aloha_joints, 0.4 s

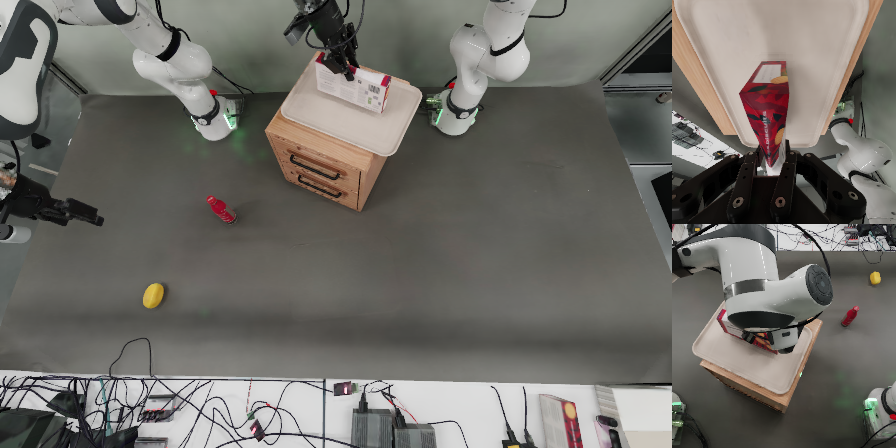R joints -40 10 -43 -80 25 63 38, 198 -445 463, 21 46 -86, -90 43 1, 36. Camera 841 -464 1046, -34 -4 -94, -1 100 -4
[-0.696, 0.183, -0.751, -1.405, 0.434, 1.107, 0.666, 0.41]

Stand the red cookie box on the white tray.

[-0.683, 0.170, -0.750, -1.462, 0.421, 1.157, 0.657, 0.42]
